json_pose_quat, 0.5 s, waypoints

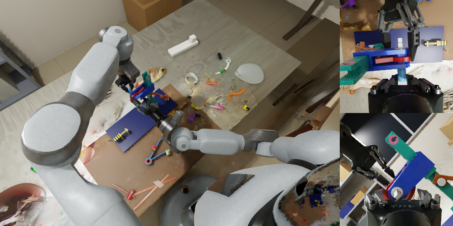R 581 20 243, 98 18 -5, 9 -66 -75, 81. L 625 34 254, 9 1 -100, -15 99 0, 20. Camera 138 129 960, 36 -24 -90, -55 -83 0
{"right": {"position": [0.581, 0.020, 0.243], "rotation": [0.339, -0.684, 0.236, -0.601], "gripper": 0.081}, "left": {"position": [0.625, 0.034, 0.254], "rotation": [0.045, -0.075, 0.996, 0.002], "gripper": 0.020}}

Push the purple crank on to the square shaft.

{"right": {"position": [0.531, 0.003, 0.239], "rotation": [0.325, -0.697, 0.219, -0.601]}, "left": {"rotation": [0.045, -0.076, 0.996, 0.002], "gripper": 0.000}}
